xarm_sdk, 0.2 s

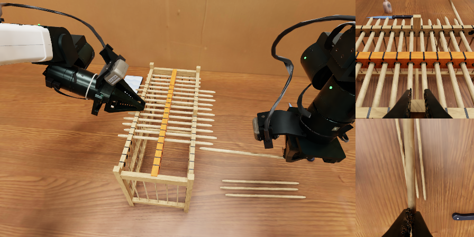R 249 -252 170, 2 0 -100, 100 -5 2, 5. L 351 80 187, -4 -91 -42, -100 4 0, 12. Camera 23 -31 523, 66 3 -75, 7 -100 2
right.set_servo_cartesian([248.9, -251.9, 170.3, 178.9, 0.2, 87.0])
right.set_gripper_position(41)
left.set_servo_cartesian([350.6, 79.9, 186.8, 179.8, -65.4, -92.1])
left.set_gripper_position(105)

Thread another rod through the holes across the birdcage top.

right.set_servo_cartesian([245.6, -249.0, 176.3, 176.9, 0.1, 86.5])
right.set_gripper_position(0)
left.set_servo_cartesian([351.7, 79.6, 180.7, 177.6, -65.2, -90.3])
left.set_gripper_position(0)
